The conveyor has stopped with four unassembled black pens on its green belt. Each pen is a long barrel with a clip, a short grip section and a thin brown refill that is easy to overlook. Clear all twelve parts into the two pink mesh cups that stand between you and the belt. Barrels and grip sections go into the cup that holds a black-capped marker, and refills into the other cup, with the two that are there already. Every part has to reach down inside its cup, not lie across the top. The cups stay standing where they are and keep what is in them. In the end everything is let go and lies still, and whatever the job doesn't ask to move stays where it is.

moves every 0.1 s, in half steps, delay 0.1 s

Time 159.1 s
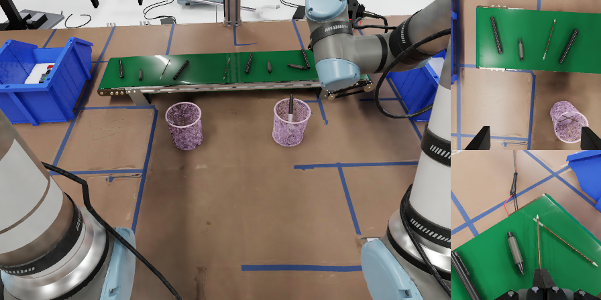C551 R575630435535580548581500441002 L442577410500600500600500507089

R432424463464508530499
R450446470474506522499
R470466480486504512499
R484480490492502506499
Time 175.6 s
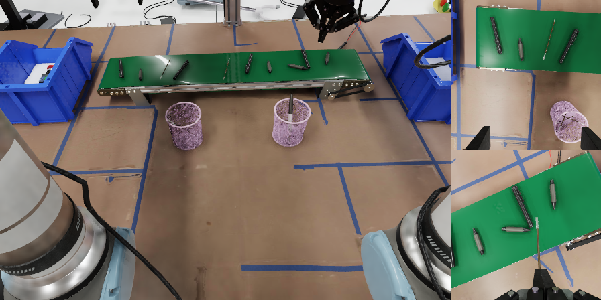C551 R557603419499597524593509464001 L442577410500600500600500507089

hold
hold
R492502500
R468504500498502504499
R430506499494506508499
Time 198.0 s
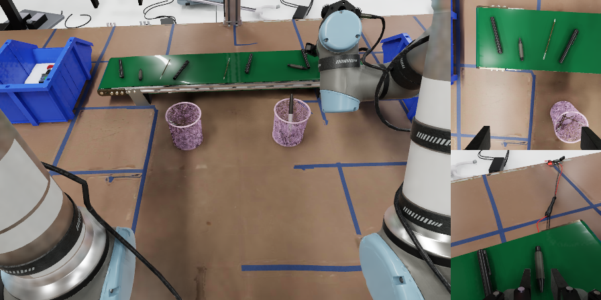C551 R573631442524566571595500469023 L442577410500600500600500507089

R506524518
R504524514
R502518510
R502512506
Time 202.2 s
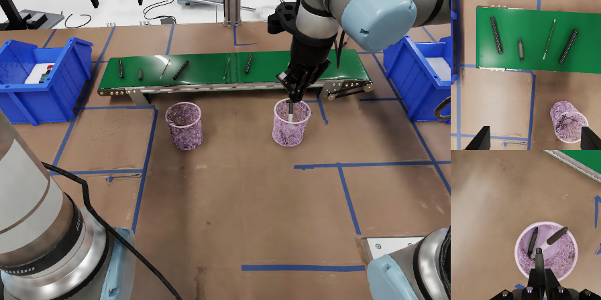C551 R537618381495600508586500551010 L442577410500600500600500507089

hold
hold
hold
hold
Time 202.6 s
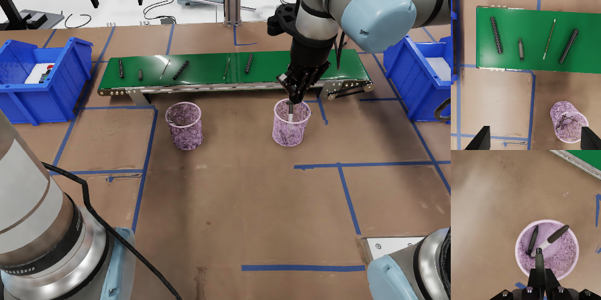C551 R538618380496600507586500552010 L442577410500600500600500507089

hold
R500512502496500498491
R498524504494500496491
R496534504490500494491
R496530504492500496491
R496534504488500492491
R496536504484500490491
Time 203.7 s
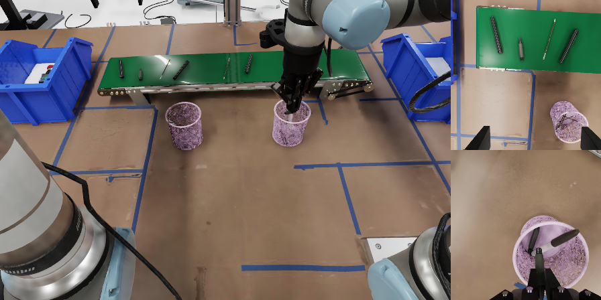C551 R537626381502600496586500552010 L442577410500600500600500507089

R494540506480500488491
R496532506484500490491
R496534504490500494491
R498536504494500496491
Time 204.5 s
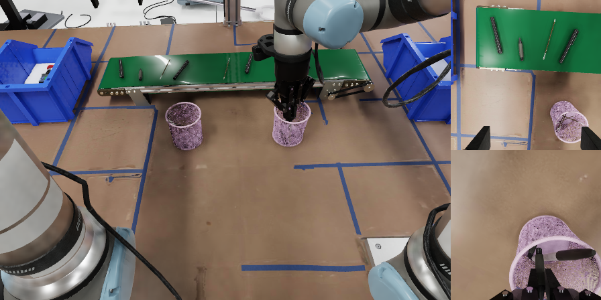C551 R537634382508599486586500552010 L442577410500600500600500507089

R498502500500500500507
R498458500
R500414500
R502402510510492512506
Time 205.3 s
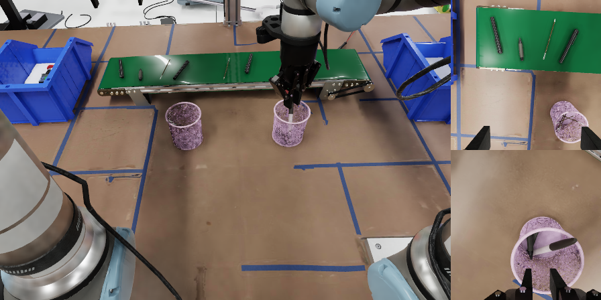C551 R537622384499600495582504557023 L442577410500600500600500507089

R519448560540468544500
R514460546532476534500
R510472532522484522500
R506482518514490514500
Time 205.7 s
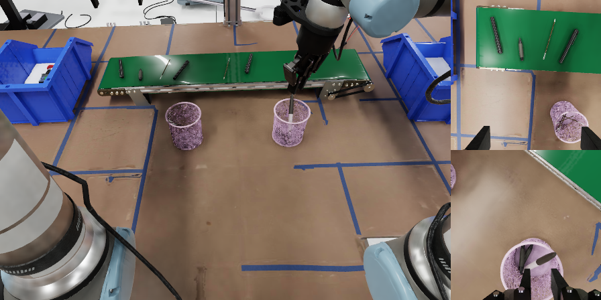C551 R539618390484598507574507566023 L442577410500600500600500507089

R504490510508496506500
R502494506
R502494504
R502496502
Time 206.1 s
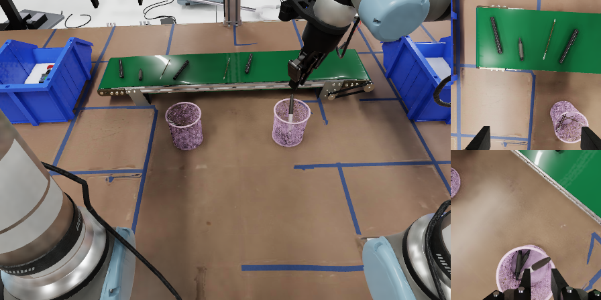C551 R539616392480597511572507569023 L442577410500600500600500507089

hold
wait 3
R498504506498498502500
R498514526500492510500
R499526556504486520500
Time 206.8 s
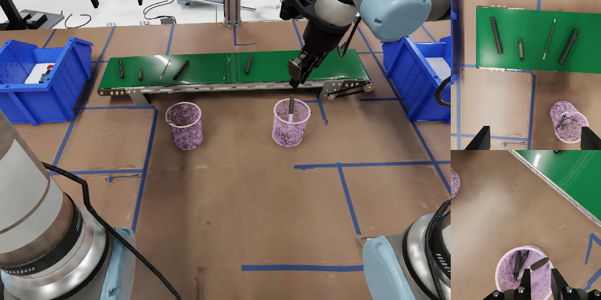C551 R540616392479597511572507569023 L442577410500600500600500507089

R501540592510478532500
R509550624518470542500
R521558650528466552500
R540558666539462556500
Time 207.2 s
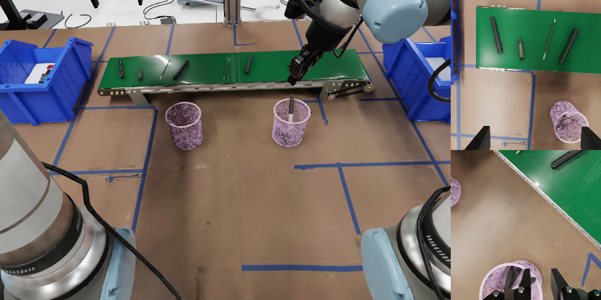C551 R540620402467594512565513575023 L442577410500600500600500507089

R556554669547464556500
R572548663555468553500
R581538645556472547500
R579530621552478538500
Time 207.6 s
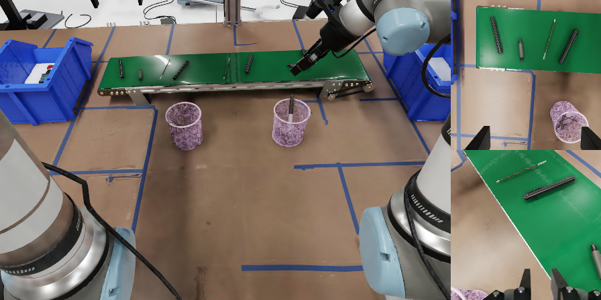C551 R545627421444581521550512586023 L442577410500600500600500507089

R567520589542484528500
R547514558528490518500
R528508532516496510500
R514506516508498506500
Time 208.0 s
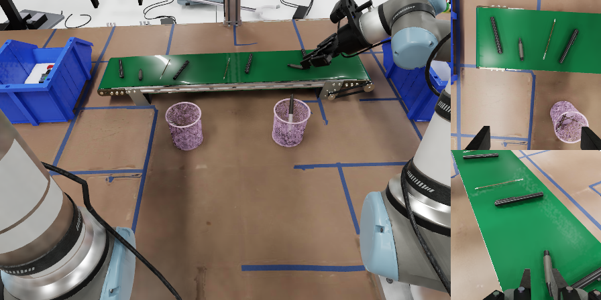C551 R553629433433568530542502591023 L442577410500600500600500507089

R506504508
R502502504
hold
hold
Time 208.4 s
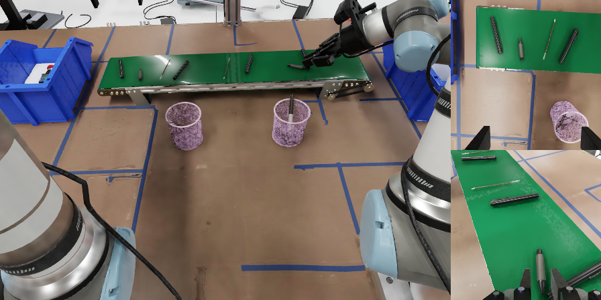C551 R554630434431566531542500591023 L442577410500600500600500507089

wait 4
R494508504
R486518508500498500500
R478526512
R480524512500496500500
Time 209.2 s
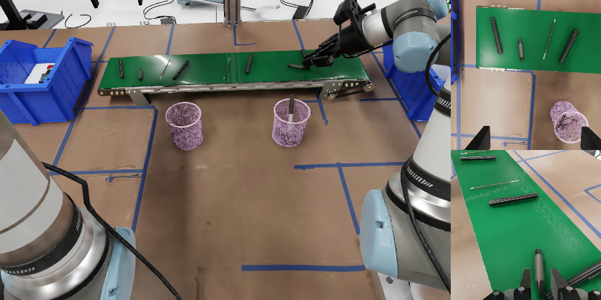C551 R554631435431565531541500591023 L442577410500600500600500507089

R482524510
R484524508
R488518504
R492512502
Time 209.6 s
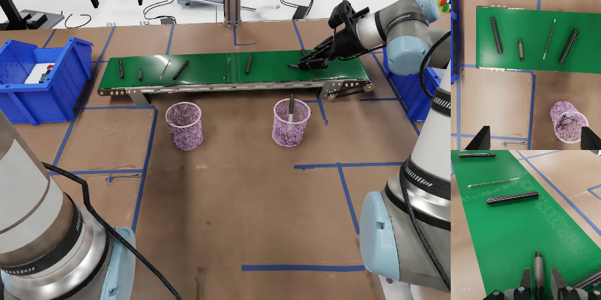C551 R552633437431565530540500592023 L442577410500600500600500507089

R494508500500500500478
R498504500500500500478
R498504500500500500478
R498504498
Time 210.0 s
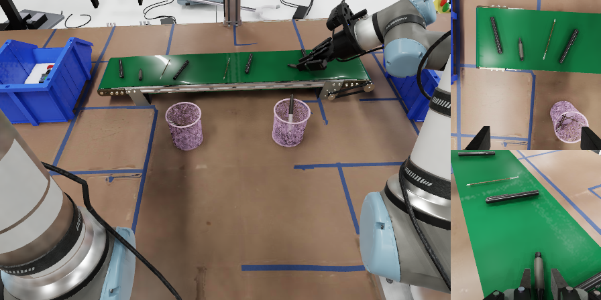C551 R551634437431565530540500592013 L442577410500600500600500507089

R498488498500500500488
R498474498498500500491
R496448482490506486491
R494422468482514474491
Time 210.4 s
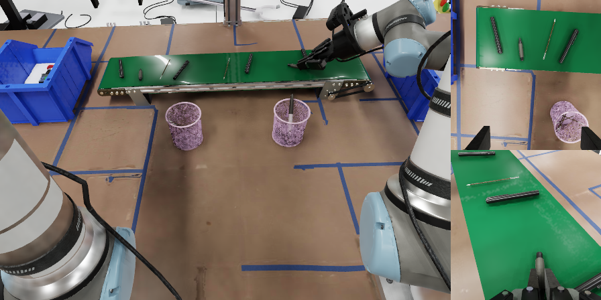C551 R551633437431566530540501592010 L442577410500600500600500507089

R485408434476520462491
R479400402472524454491
R475402382468526450491
R473406370468528448491
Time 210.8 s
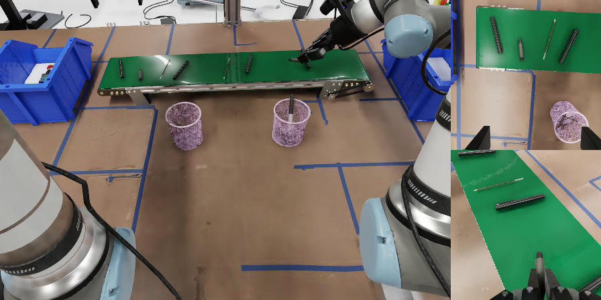C551 R549623429445579527548503588010 L442577410500600500600500507089

R473412370465528446491
R475416374465528446491
R483434406476522458491
R489452436484514472491
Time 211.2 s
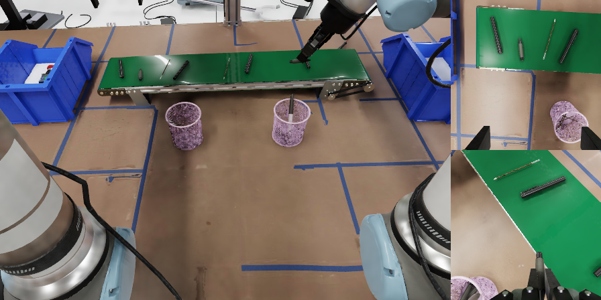C551 R546614415464591520557504582010 L442577410500600500600500507089

R496470464492508484491
R498484482496504492491
R498490490
R500494496
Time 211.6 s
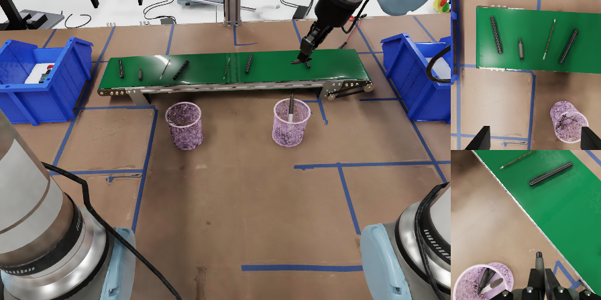C551 R545610409473595517561503579010 L442577410500600500600500507089

R500494498
hold
hold
hold
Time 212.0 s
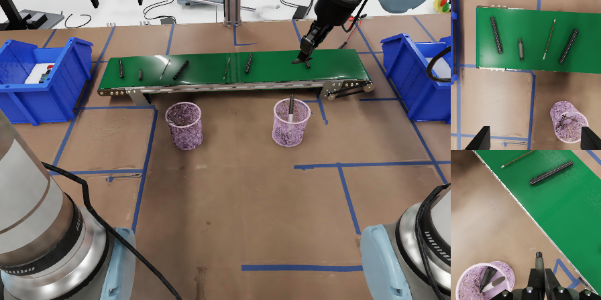C551 R545609409474595517562503579010 L442577410500600500600500507089

R486516466494504494491
R463544388482512480491
R450568312474520464491
R452572292474522458491
R466558332480518466491
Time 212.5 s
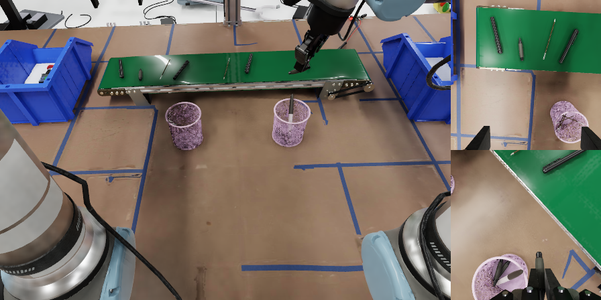C551 R541613399481597512565503576010 L442577410500600500600500507089

R483538388488512476491
R493522438494506486491
R498512468496502494491
R500506484
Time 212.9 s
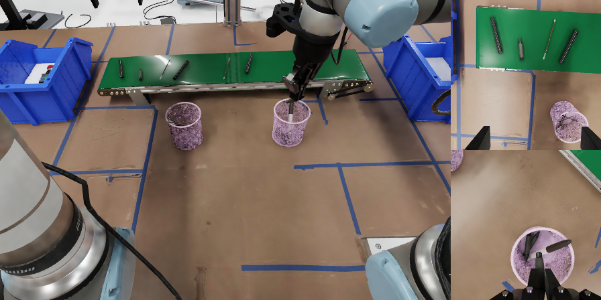C551 R538618383493600507569500572010 L442577410500600500600500507089

R500504492
R500504496
hold
hold
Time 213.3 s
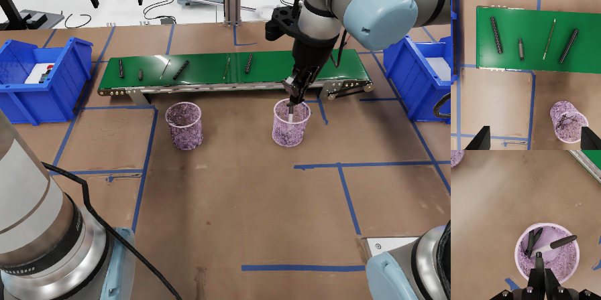C551 R538619381494600506570500572010 L442577410500600500600500507089

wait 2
R500512502498500496491
R500524502496500494491
R498534502494500492491
R496540504488500486491
R496544504484500482491
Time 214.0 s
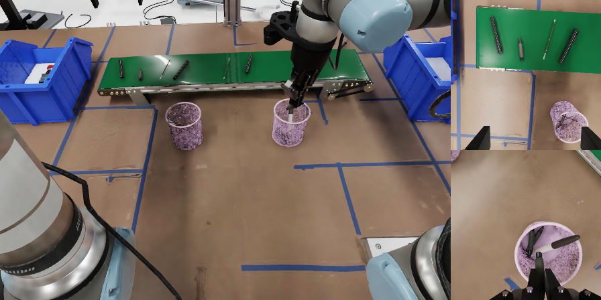C551 R538622381496600504569500572010 L442577410500600500600500507089

R494544504482500480491
R494546504480500478491
R494546504480500478491
R496544506480500478491
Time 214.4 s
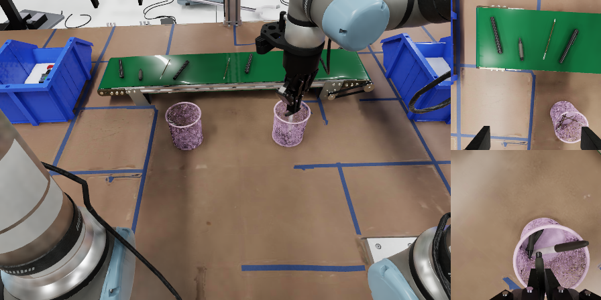C551 R537628381504600495569500572010 L442577410500600500600500507089

R496544504486500484491
R498544504490500490491
R498534502494500494491
R498524502498500496514
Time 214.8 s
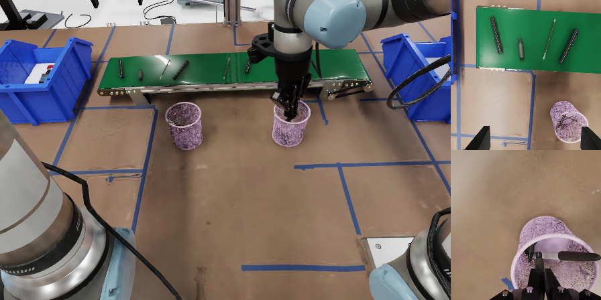C551 R537632382510599490569500572010 L442577410500600500600500507089

R498514502500500498507
R500506502500500498507
R500502502500500500507
R500460500
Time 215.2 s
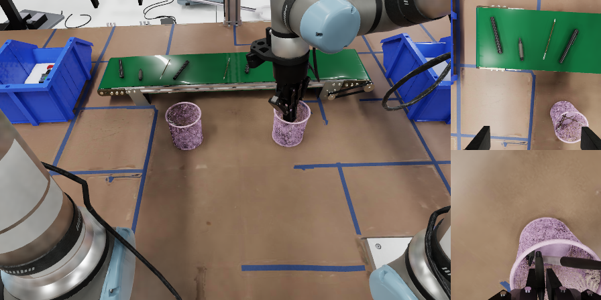C551 R537635382511599489569500572016 L442577410500600500600500507089

R500418500
R520376510508514506506
R542348518518526514506
R578348531526540520506
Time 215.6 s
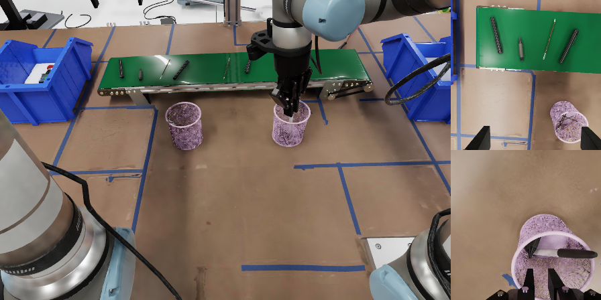C551 R538627382511599489570500571017 L442577410500600500600500507089

R606354541530548524506
R590394533524538520500
R568430521516528514500
R540460512510516508500
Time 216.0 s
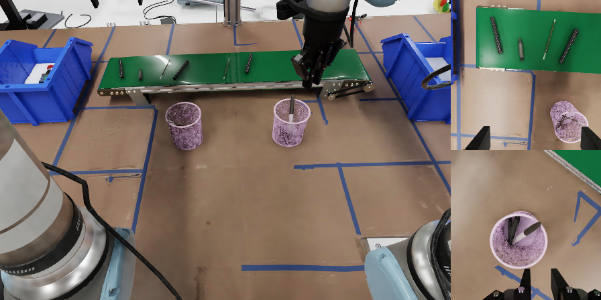C551 R548611386501600499581500558023 L442577410500600500600500507089

R520480506506508504500
R510490502
R504494502
R502496500
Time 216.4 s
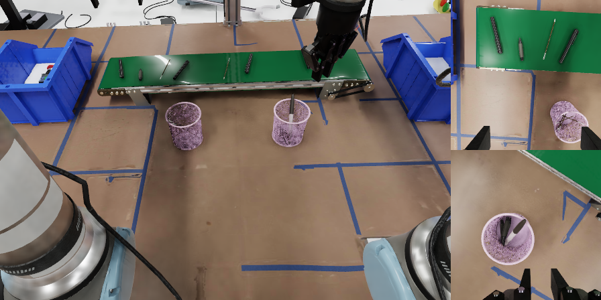C551 R551607387499600502584500554023 L442577410500600500600500507089

hold
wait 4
R522488514
R580454547500502500500
R659410580500504502500
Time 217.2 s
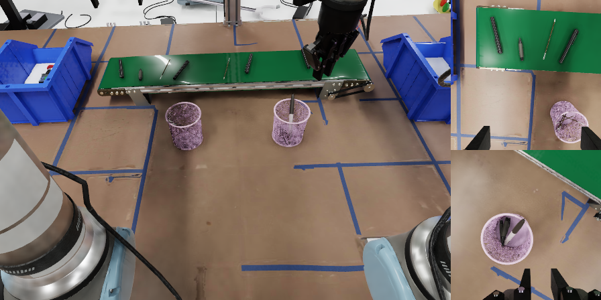C551 R552606388499600503584500554023 L442577410500600500600500507089

R731368598502506502500
R703384580
R717378564504504502500
R682398542
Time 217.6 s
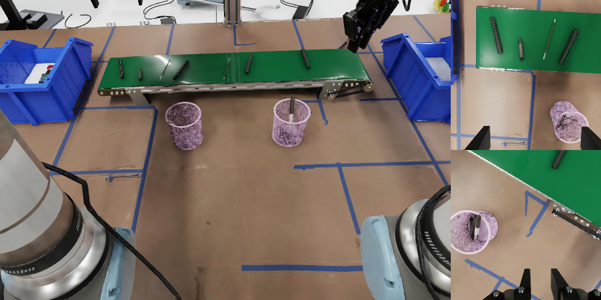C551 R576593399498600503585500552023 L442577410500600500600500507089

R632424527
R586450515
R548472508
R524484504
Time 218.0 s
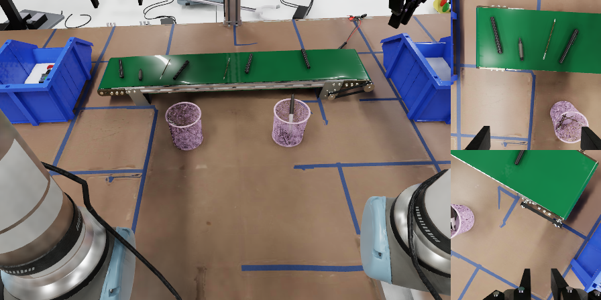C551 R591585402498600504586500552023 L442577410500600500600500507089

R512492502
R504496500
hold
hold
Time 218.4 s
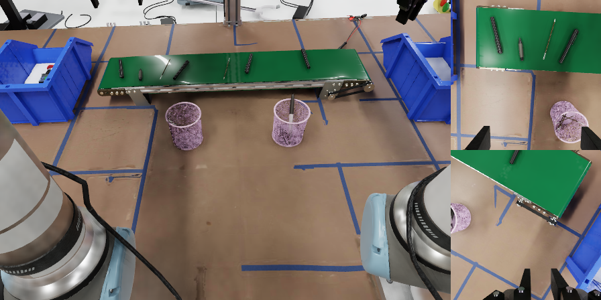C551 R594583402498600504586500552023 L442577410500600500600500507089

R496502500
R496502500
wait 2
L502502502
L506512512504502500500
L514524524506502502500
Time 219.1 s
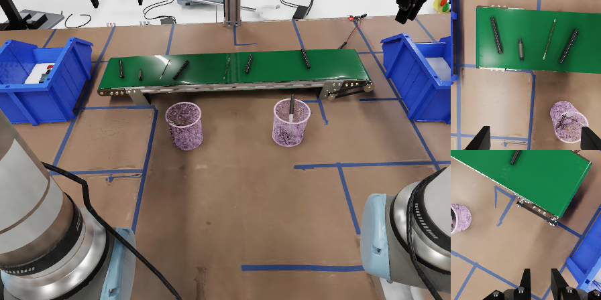C551 R593583402498600504586500552023 L442577410500600501600500507089

L524542540512504502500
L537558554516506504500
L549574566520508504500
L561588575524510504500
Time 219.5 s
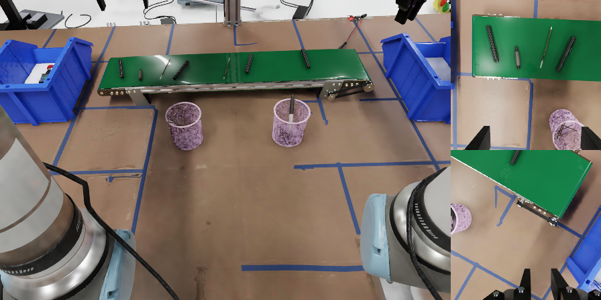C551 R593583402498600504586500552023 L444582414499600505600500505089

L573600581528512504500
L585608581532512504500
L595614577534514504500
L605616571538514502500
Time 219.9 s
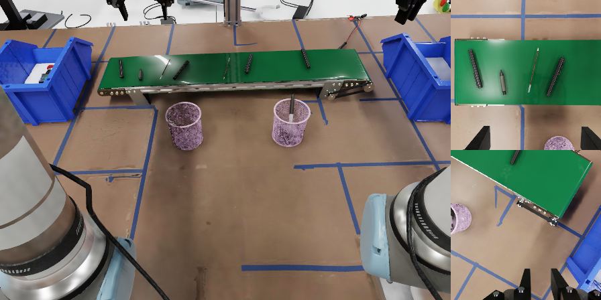C551 R593583402498600504586500552023 L452593424498599516600502501089

L611616561538514502500
L616614549540514500500
L618610537540514498500
L620604523540514498500
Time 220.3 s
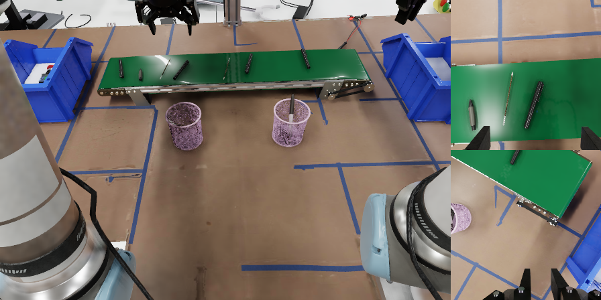C551 R593583402498600504586500552023 L465607432499595532600503495089

L618596509540514496500
L614588495538514496500
L606578485536512494500
L598568475534512494500
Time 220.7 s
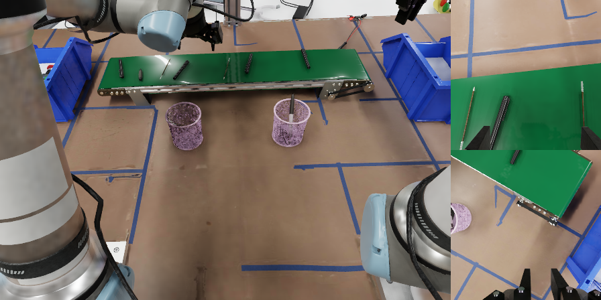C551 R593583402498600504586500552023 L480618434503588547599502490089

L586558469530510492500
L576548467526508492500
L564540467522508494500
L550530472518506494500
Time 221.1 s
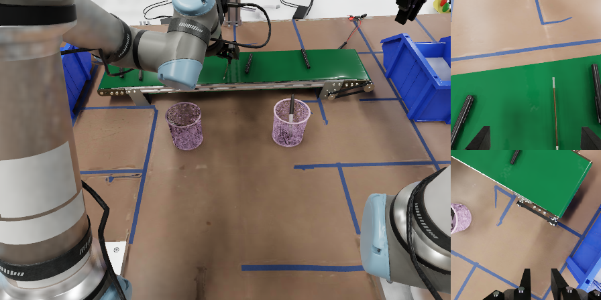C551 R593583402498600504586500552023 L490626431508581558599501486089

L536522478512504496500
L522514484508502498500
L512508490
L506506494
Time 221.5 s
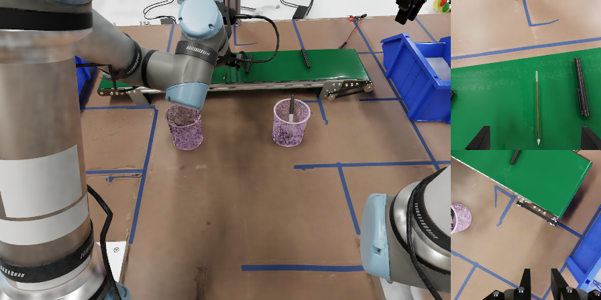C551 R593583402498600504586500552023 L495628429510577563599500484089

L502504496
hold
hold
hold
